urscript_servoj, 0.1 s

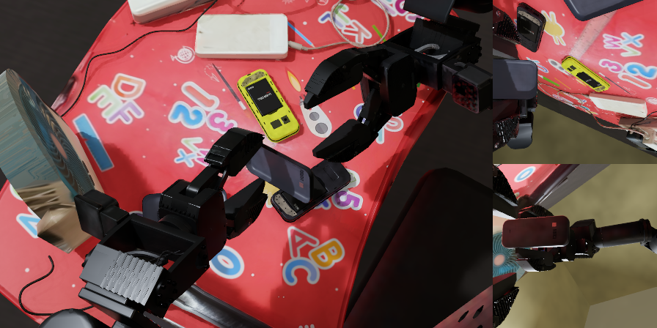R joints -8 -31 37 -56 81 -65 -57, 271 -68 132, 33 93 17, 42 -31 86, 66. L joints -17 22 -22 -64 124 77 31, 307 -1 116, -10 -89 -45, 35 -45 82, 50. Camera 126 324 985, 20 -33 -92, -85 -52 0
servoj([-0.1353, -0.5489, 0.6455, -0.9769, 1.4104, -1.1270, -1.0008]) # right
rq_move(51) # right
servoj([-0.3048, 0.3877, -0.3795, -1.1221, 2.1583, 1.3360, 0.5397]) # left
rq_move(100) # left

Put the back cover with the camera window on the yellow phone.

rq_move(53) # right
servoj([-0.3534, 0.3697, -0.3924, -1.0322, 2.1341, 1.3772, 0.4744]) # left
rq_move(134) # left
